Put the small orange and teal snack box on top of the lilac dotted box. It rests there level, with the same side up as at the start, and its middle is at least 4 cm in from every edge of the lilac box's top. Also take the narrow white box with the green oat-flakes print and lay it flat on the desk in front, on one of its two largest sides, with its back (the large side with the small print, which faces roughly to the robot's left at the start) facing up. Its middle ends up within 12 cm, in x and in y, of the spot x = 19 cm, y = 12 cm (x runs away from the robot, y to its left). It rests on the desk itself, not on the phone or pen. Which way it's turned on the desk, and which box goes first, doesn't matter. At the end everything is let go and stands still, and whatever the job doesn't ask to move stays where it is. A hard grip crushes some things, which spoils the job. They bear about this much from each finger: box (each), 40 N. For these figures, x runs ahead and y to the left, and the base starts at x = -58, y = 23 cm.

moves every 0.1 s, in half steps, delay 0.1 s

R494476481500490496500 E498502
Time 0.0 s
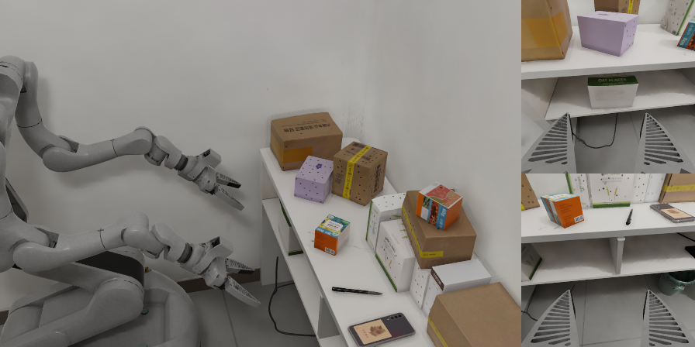C535 R499831571575565511513501401119e352773560 L487830683579561509510501401119e339773679 E500530

R491456461503482494500
R488442436501476492500
R484434432501472490500
R485430428499470488494
R484430430499470488494
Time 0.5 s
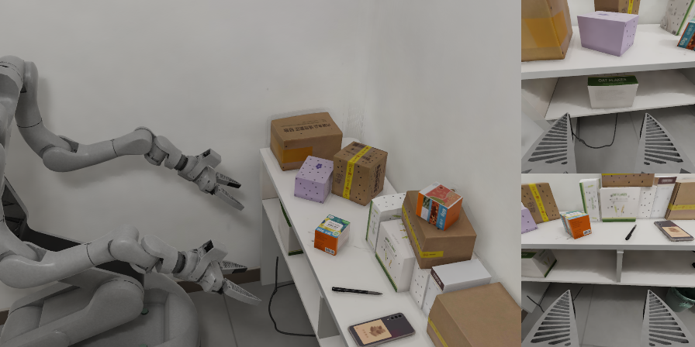C535 R496816559575558530535503406116e350773542 L487830683578561509510501401119e339773679 E500530

R484430432499470488495
R484430432501470490500
R487442440501474492500
R490450446499478492500
R493472471499488494500
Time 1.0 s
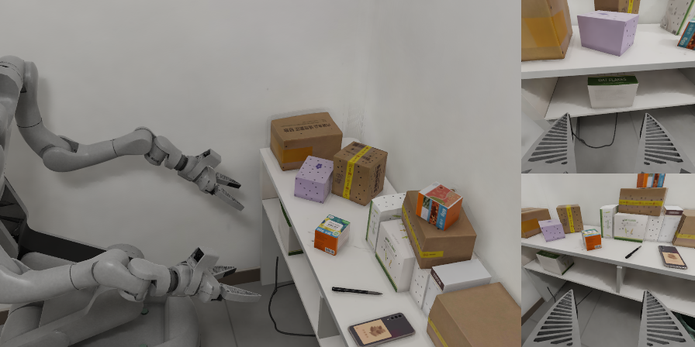C535 R492800544570551549557500418112e351767521 L487830683578561509510501401119e339773679 E500530

R499490488
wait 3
B504499506
B508498512
B512497517
B515496519
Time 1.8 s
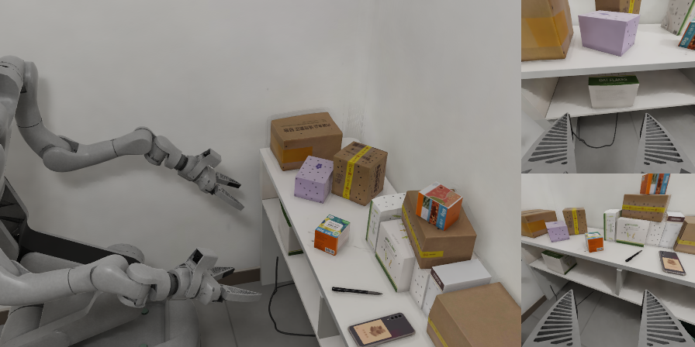C535 R494798545570551551559499420112e353766518 L487830684578561510511501401119e339773678 E500530

B516495519
B516494519
B516494519
B516494519
B516494519
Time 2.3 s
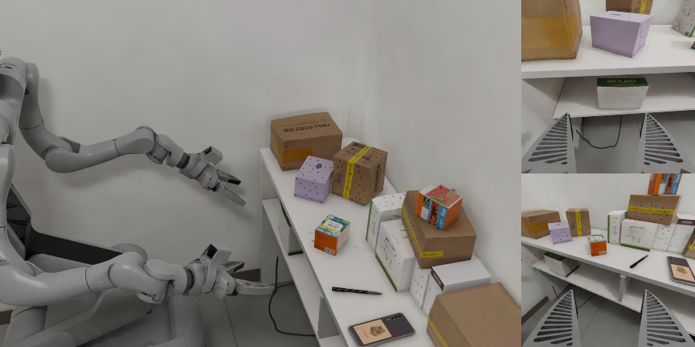C535 R502798551567551554563499422112e362766517 L488830690578561513516501401119e340773677 E500530

B517494520
B517494520
B517494520
B517494519
B516494519
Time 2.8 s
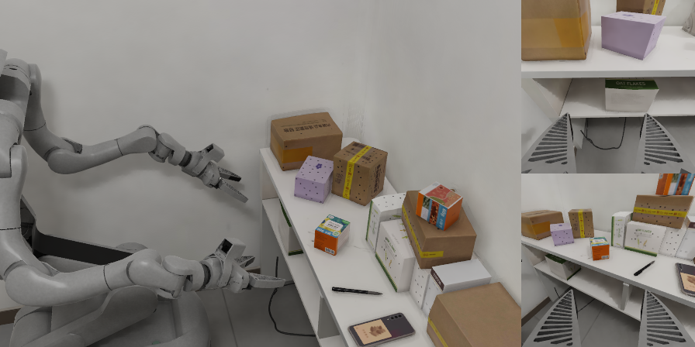C535 R509798557565551557567499426112e371766517 L489830695577561517521501402119e342773675 E500530

B516494519
B516494519
B516494520
B516494520
B517494520
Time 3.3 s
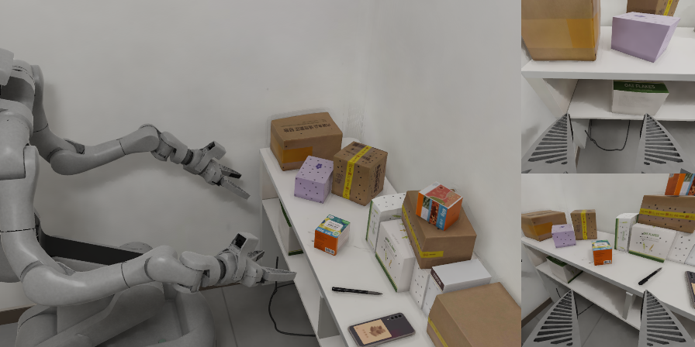C535 R517798563562551560570499429112e381766517 L490830700576561521526501403119e344773673 E500530

B517494519
B517494519
B516494519
B516494519
B516494519
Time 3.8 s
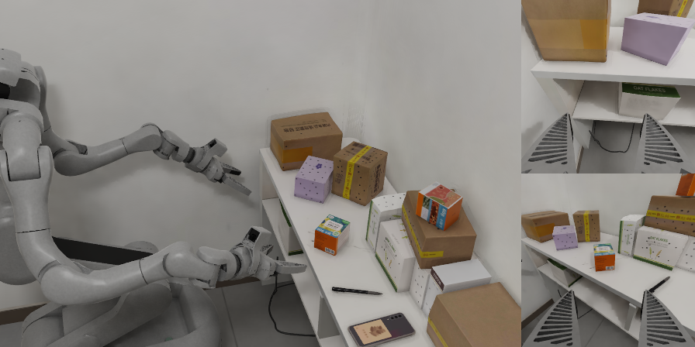C535 R523798569559551563573499432112e389766517 L490830705575561524530501405119e345773672 E500530

B516494519
B516493520
B516493520
B516493520
B516494520
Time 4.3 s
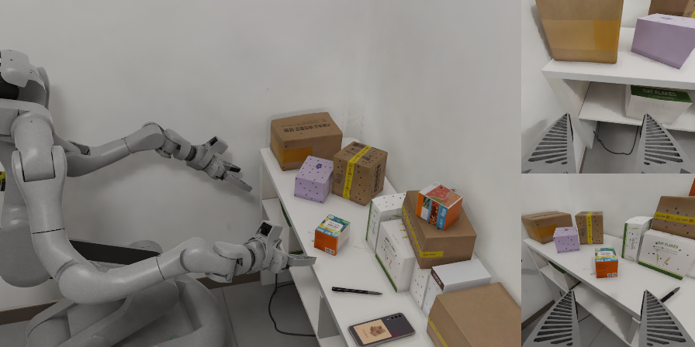C535 R530798577556551566577499436112e399766518 L490830711574561528535501406119e348773670 E500530

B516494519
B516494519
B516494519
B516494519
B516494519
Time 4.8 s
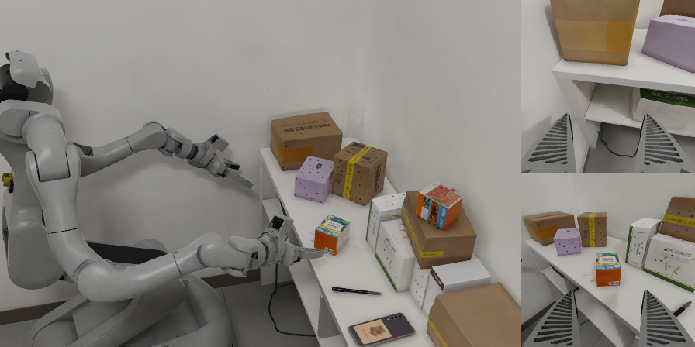C535 R537798584552551568580499440112e408766519 L490830716572561531539501408119e350773668 E500530

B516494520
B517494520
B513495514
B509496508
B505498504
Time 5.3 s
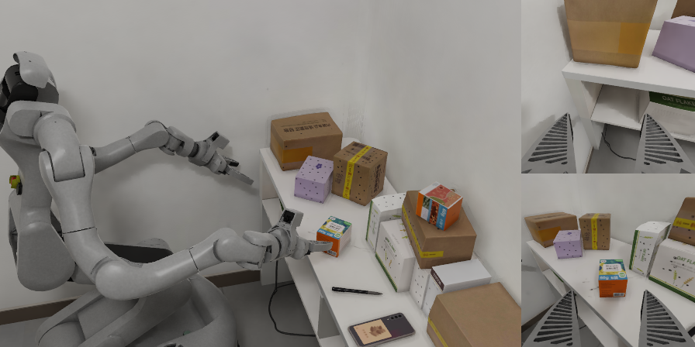C535 R542798591550551571582499443112e416766520 L490830721571561534543501410119e351772667 E500530

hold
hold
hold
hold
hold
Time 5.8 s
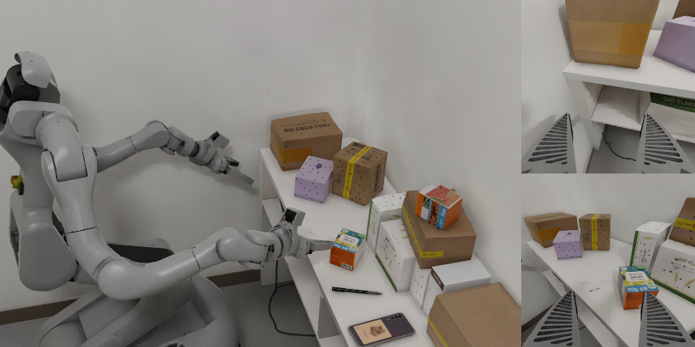C535 R542798591549551571582499443112e418766520 L490830721571561534543501410119e352773667 E500530

hold
R524512492
R550524485499498502500
R565526486500494500500
R573520483499494497500
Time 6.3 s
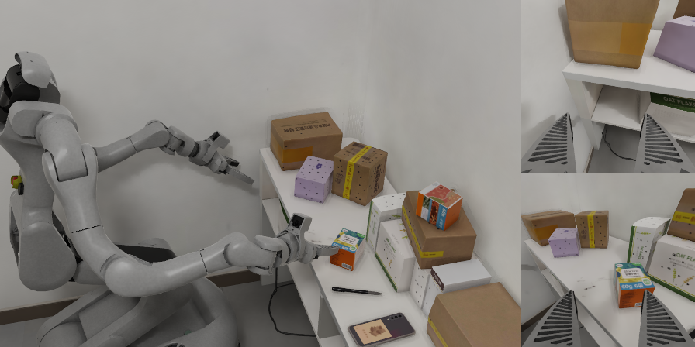C535 R549803589547551572584501445112e424763523 L490830721571561534543501410119e352773667 E500530

R564516485499494497500
R554512496498494499500
R545512505498496499500
R538508508501496498500
R530508508
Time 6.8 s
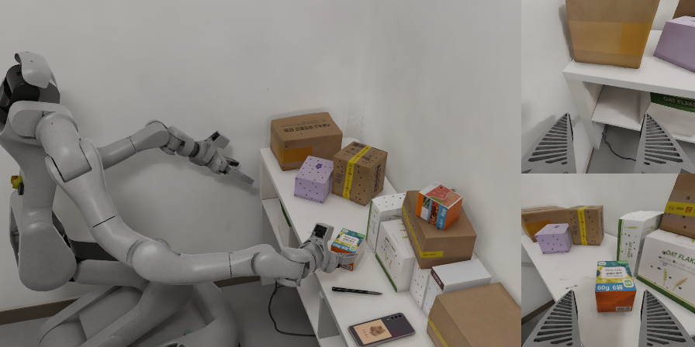C535 R561808588544551574586501449112e438757529 L490830721571561534543501410119e352773667 E500530

R523504507498496499500
R515504510
R513504511
R508506511
R506506510
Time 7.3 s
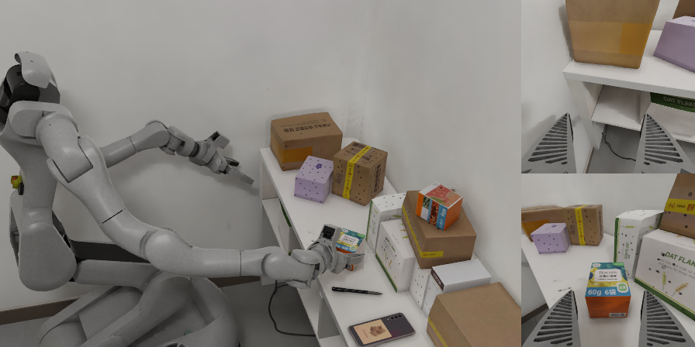C535 R565810589543551575587500450112e444754534 L490830721571561534543501410119e352773667 E500530

R506508510
R506508510
R506506510
R504504506
R501504503
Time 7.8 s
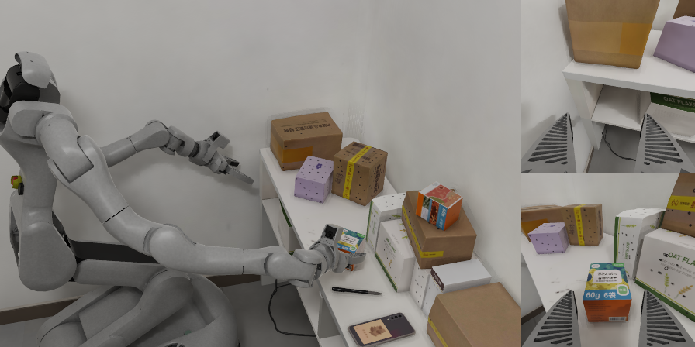C535 R566811591542551575587501450112e445753536 L490830721571561534543501410119e352773667 E500530

R499504502
R499504502
R499504502
R499504502
hold
hold
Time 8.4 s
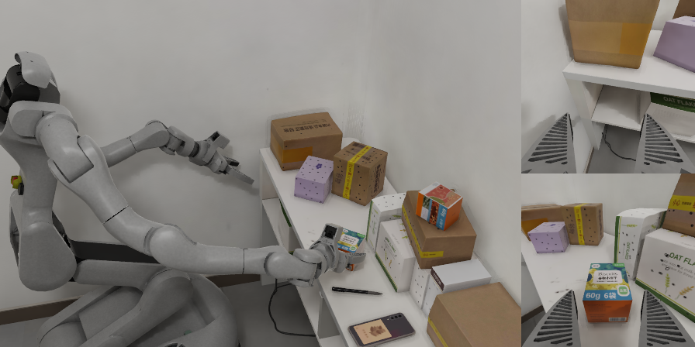C535 R566811591542551575587500451112e445753536 L490830721571561534543501410119e352773667 E500530

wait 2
R500500500500500500495
R500500500500500500495
R500500500500500500491
R500500500500500500491
R500500500500500500491
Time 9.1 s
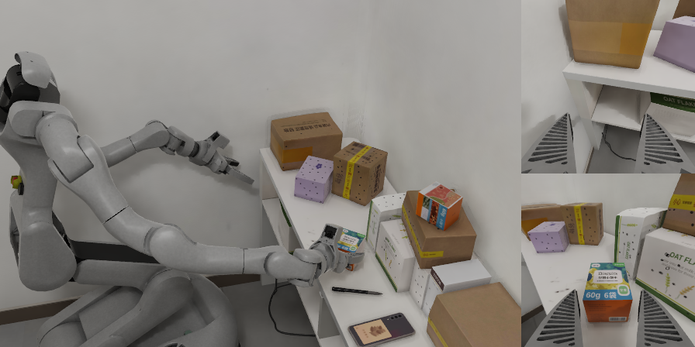C535 R566811591542551575587500451098e445753536 L490830721571561534543501410119e352773667 E500530

R500500500500500500491
R500500500500500500491
R500500500500500500491
R500500500500500500491
R500500500500500500491
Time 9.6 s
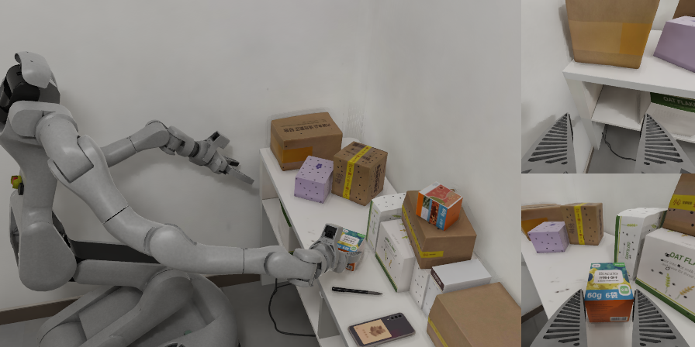C535 R566811591542551575587500451080e445753536 L490830721571561534543501410119e352773667 E500530

R500500500500500500494
hold
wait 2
R493478514500500500506
R483456530500502500500
R465442552503504499500
